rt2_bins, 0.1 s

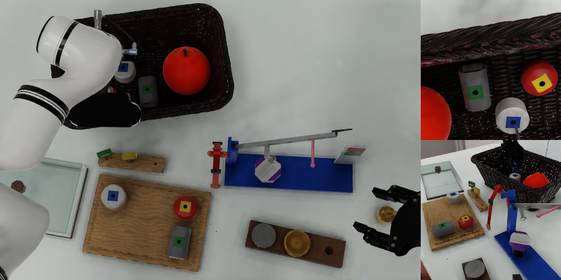R 249 -188 172, 39 66 -64, 86 -52 0, 51. L 528 201 86, 40 0 -92, 0 100 0, 23. Camera 93 41 1025, 29 0 -96, 1 -100 0

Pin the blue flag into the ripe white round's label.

0 128 128 128 128 128 128 43 128 128 128 128 128 128 255
